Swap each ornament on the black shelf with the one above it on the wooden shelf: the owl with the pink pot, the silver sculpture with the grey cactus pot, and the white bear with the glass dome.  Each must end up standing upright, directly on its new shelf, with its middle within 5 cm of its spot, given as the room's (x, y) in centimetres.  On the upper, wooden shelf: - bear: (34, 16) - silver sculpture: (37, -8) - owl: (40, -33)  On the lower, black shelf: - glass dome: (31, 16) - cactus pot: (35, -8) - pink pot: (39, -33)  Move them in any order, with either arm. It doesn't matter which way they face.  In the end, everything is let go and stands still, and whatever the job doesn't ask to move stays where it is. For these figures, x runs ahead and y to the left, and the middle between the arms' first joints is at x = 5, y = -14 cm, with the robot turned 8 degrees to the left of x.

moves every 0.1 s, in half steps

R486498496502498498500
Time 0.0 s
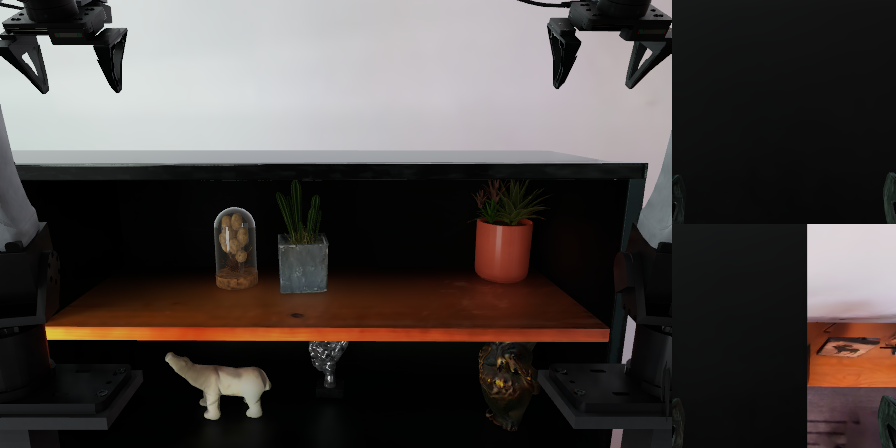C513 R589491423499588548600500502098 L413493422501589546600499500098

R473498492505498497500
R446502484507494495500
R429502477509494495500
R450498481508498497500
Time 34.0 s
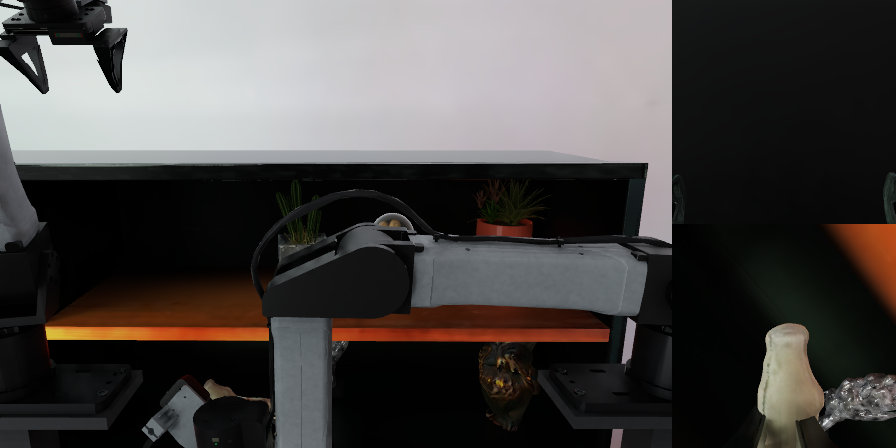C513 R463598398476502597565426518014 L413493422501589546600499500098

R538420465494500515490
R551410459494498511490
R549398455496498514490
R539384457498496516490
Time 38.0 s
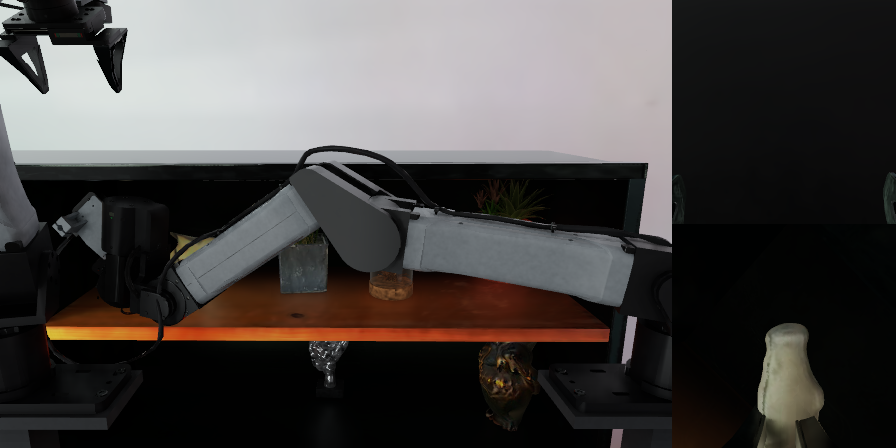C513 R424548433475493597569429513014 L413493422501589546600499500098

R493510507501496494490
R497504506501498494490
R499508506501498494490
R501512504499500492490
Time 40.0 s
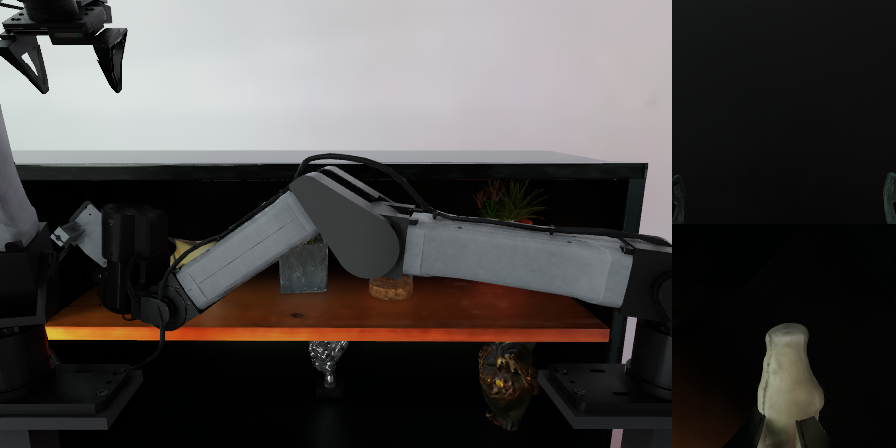C513 R423550433473494596566426514014 L413493422501589546600499500098

R503514505
R502506502498500498490
R502498500500500500490
R502498500500500502540
R502498500500500502540
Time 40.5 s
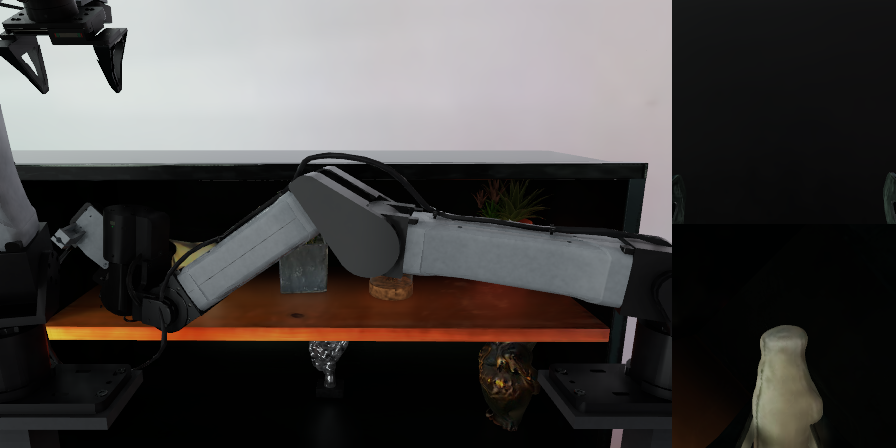C513 R424551433472494596564425514037 L413493422501589546600499500098

R500494500500502502540
R496480497501500506515
R495476493501500508509
R493474491501500510500
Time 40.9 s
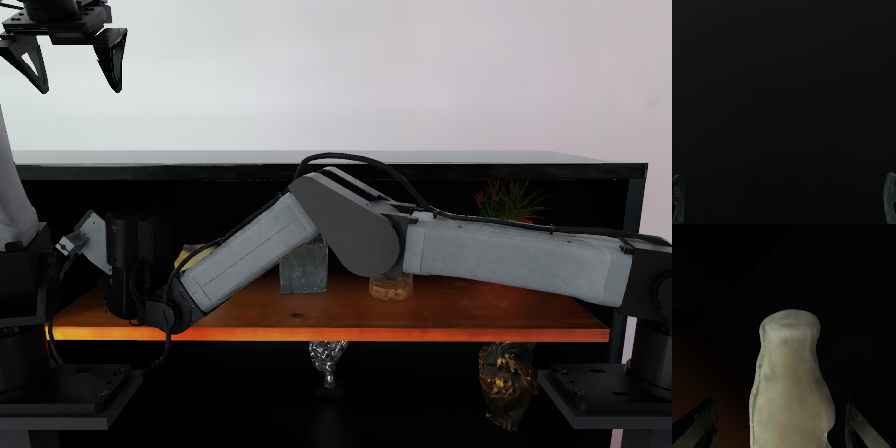C513 R424553434473496596562423515065 L413493422501589546600499500098

R495474491502500510500
R495474491502500510500
R493472491502500510500
R496440471501500520500
R497406449502500531500
R509408427500498530500
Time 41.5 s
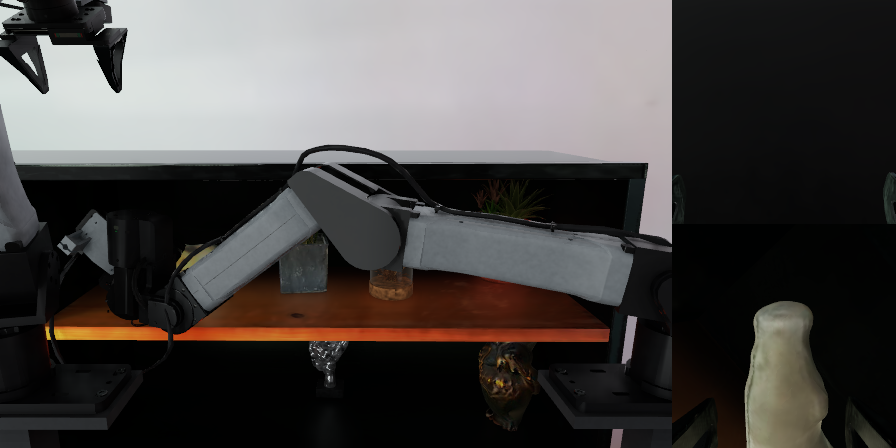C513 R425553434473496596563424515065 L413493422501589546600499500098

R513408409498496528500
R526410405495494534500
R539410417494494540500
R561416444493502546500
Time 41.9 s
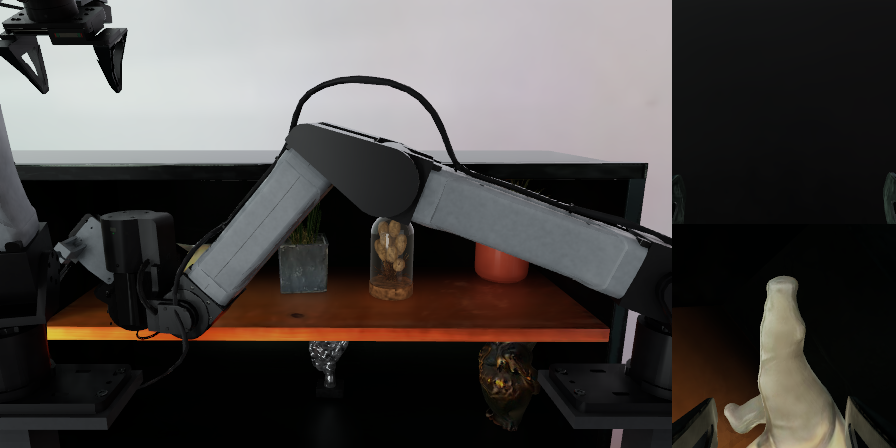C513 R429553420467501595560423522065 L413493422501589546600499500098

R576422467493510549500
R566426479493512549500
R569432482493514549509
R573434485492516551509
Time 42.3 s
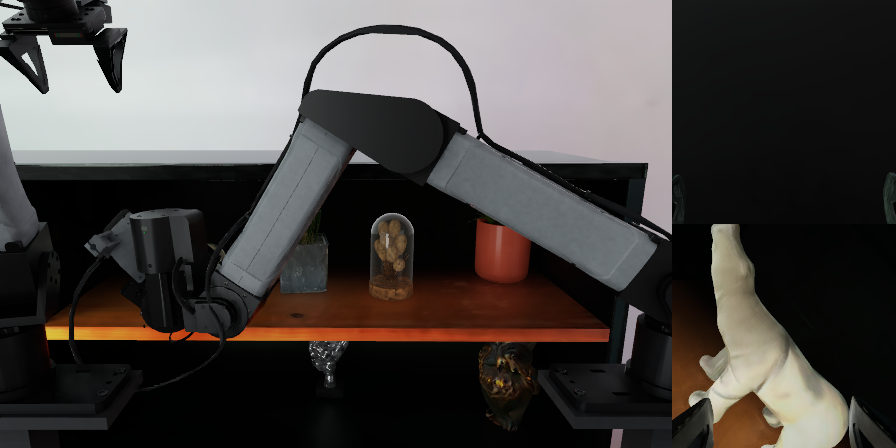C513 R443553417471503596568431523072 L413493422501589546600499500098

R569436486495516548505
R571436486495516550506
R575440487495516550506
R569442488495516548500
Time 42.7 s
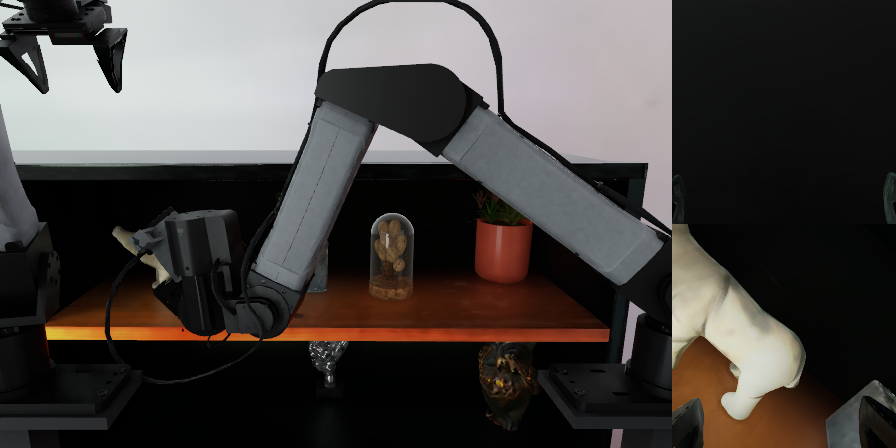C513 R456553415476505597576438522079 L413493422501589546600499500098

R568442490497516550506
R572446494497516550506
R571450496499516546500
R573450499499518546506
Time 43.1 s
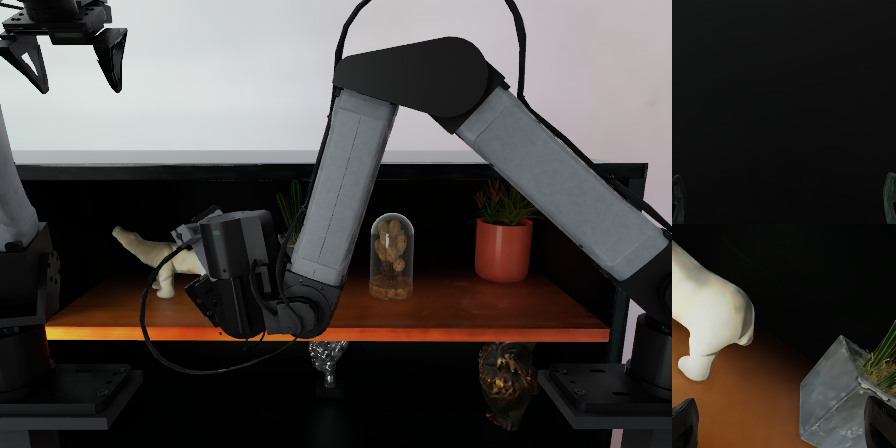C513 R468554414480506598582447520086 L413493422501589546600499500098

R575450499499518548505
R572452503499518546500
R576452503499518548506
R577456501501518551506
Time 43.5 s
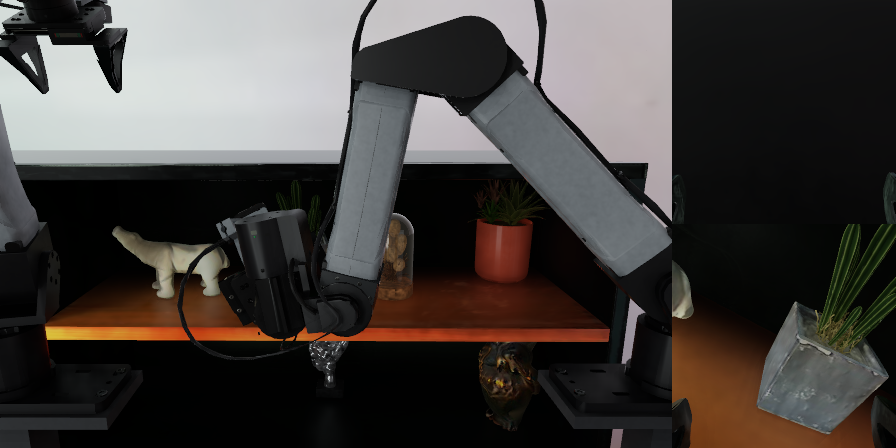C513 R481554415486507599588456516093 L413493422501589546600499500098

R569460498501516547500
R569460498501516547500
R573462499501516547500
R567462498503516545500
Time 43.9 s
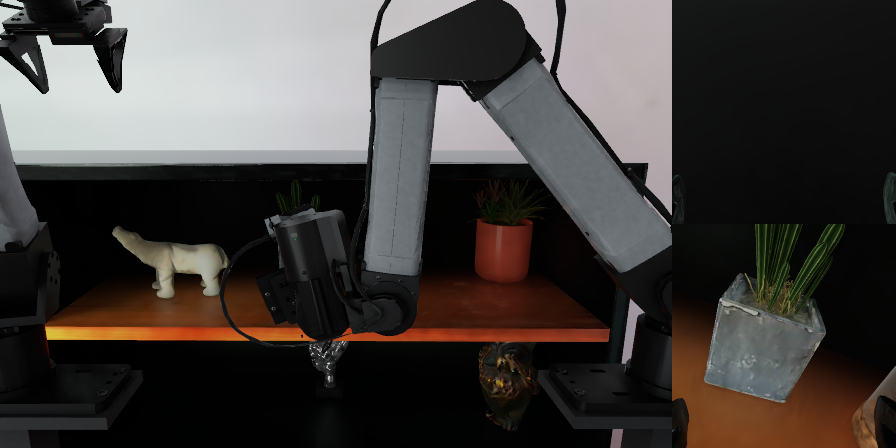C513 R494555414490508599593466512094 L413493422501589546600499500098

R569464500503518547500
R573468501503518549500
R569468500503516545500
R571468500505518547500
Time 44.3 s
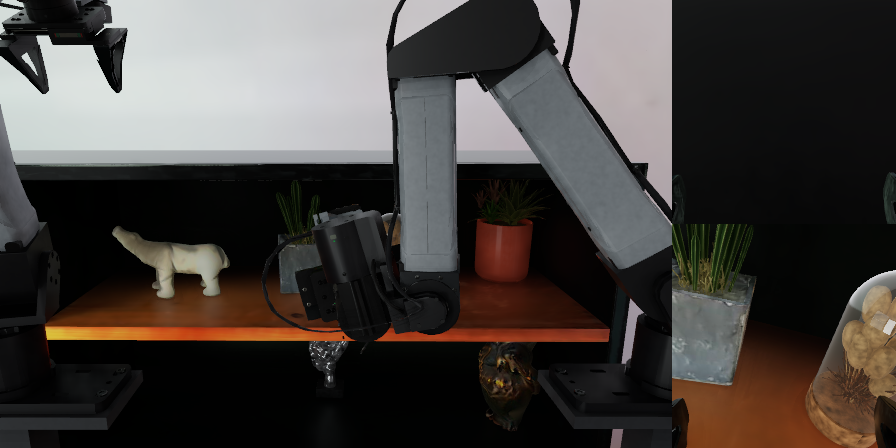C513 R507556414495509600597477507094 L413493422501589546600499500098

R565470498505518547500
R557470498505516545500
R549470497508516544500
R539470496508516542500
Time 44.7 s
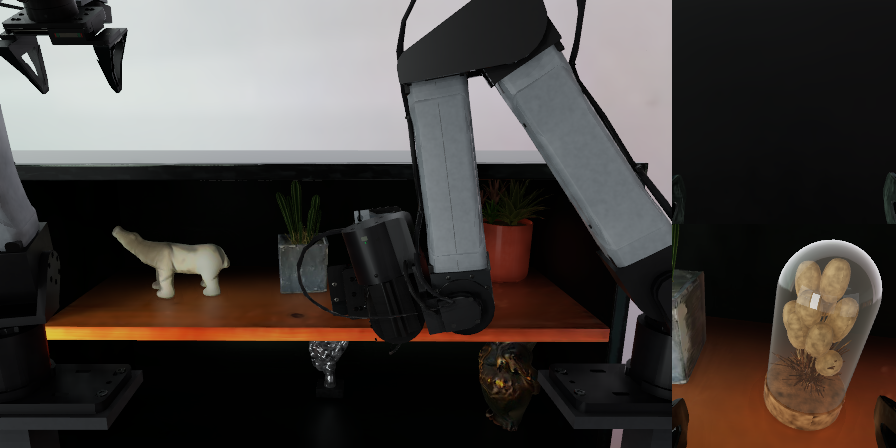C513 R516556414500509600599488502094 L413493422501589546600499500098

R535474495509516538500
R523474495507514531500
R513476492508510527500
R508480487507508523500
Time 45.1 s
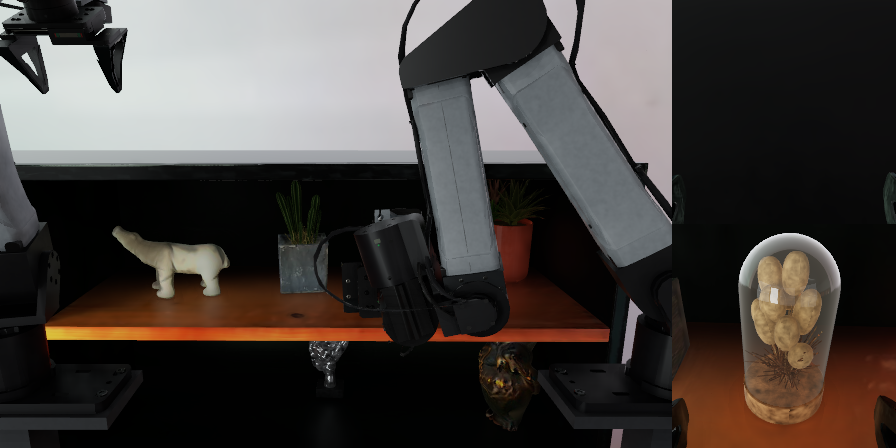C513 R520556414502509600600495498094 L413493422501589546600499500098

R504484484505506521500
R502486486506506517500
R499490490504504511500
R499494496503504505500
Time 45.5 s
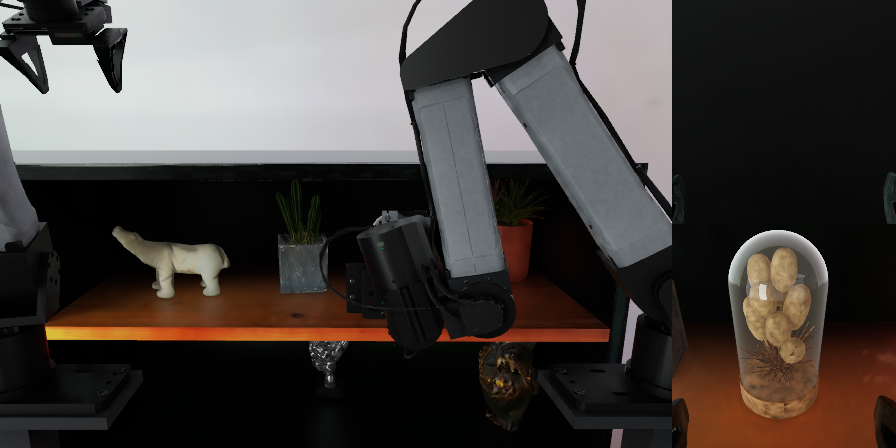C513 R522556412502509600600499498094 L413493422501589546600499500098

R500500500502504500500
hold
hold
R496498497
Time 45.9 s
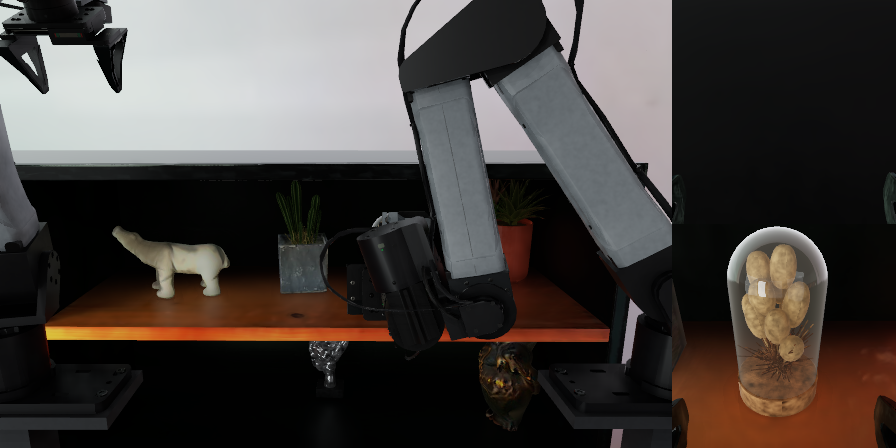C513 R522557412502509600600498498094 L413493422501589546600499500098

R496496497
R496496499
R496494499
R496494499
R496494499
R496494499
R496494499
R496494499
R496494499
R496494499
R498494500
R498494500
R498494500
R498494500
R498494500
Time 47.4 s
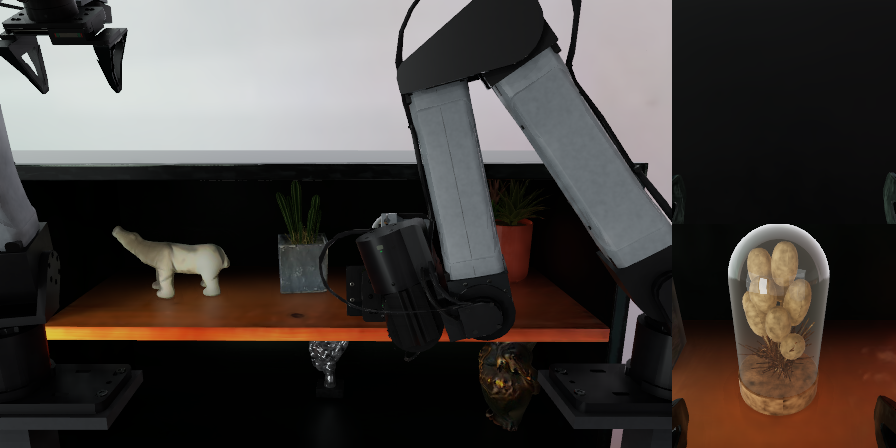C513 R522557412503509600600498498094 L413493422501589546600499500098

R498494500
R498494500
R500494500
R500494500
R500494500
R500494500
R500494500
R500494500
R496496516502506500500
R491498533500508498500
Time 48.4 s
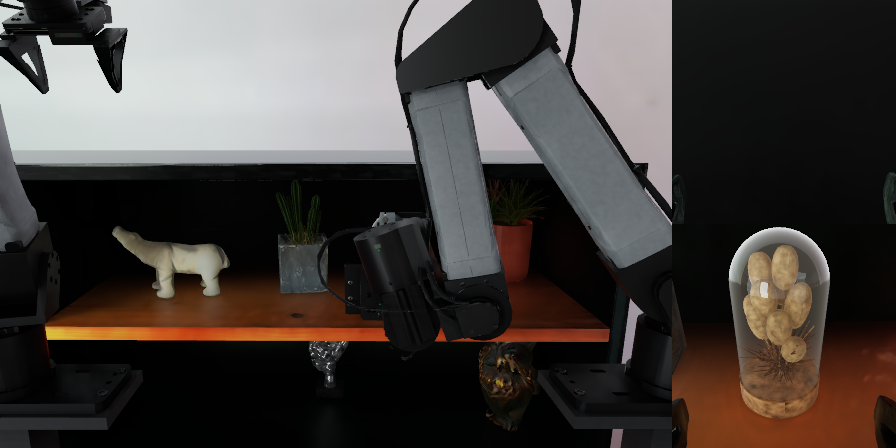C513 R521557413504508600600499496094 L413493422501589546600499500098

R490504553499510496500
R496510568497512493500
R495514548496506489500
R494514544496502489500
